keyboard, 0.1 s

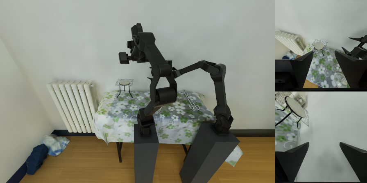R 108 295 870, -72 19 67, 21 -86 47, 86. L -31 152 664, -25 56 79, 95 0 30, 60. Camera 520, 0 49 87, 100 0 0

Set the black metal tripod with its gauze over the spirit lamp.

R> a25 f13 s5 i5 q3 l1
